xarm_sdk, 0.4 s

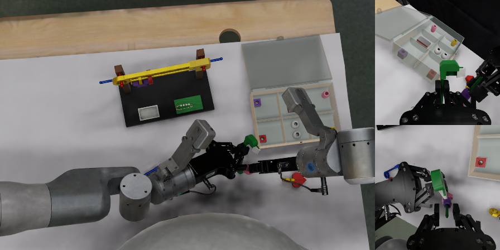R 236 -146 114, 6 51 -86, 4 -86 -51, 22. L 279 -116 92, 34 -86 -37, -79 -48 38, 5. Camera 133 11 1190, 19 -2 -98, -8 -100 0
right.set_servo_cartesian([236.3, -145.8, 113.5, -149.4, -4.3, 0.2])
right.set_gripper_position(273)
left.set_servo_cartesian([279.2, -115.7, 91.5, 134.6, -58.1, -18.4])
left.set_gripper_position(57)

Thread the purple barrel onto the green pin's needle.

right.set_servo_cartesian([234.1, -160.2, 138.9, -149.5, -4.2, 0.2])
right.set_gripper_position(263)
left.set_servo_cartesian([279.0, -115.7, 91.4, 134.7, -58.1, -18.4])
left.set_gripper_position(0)
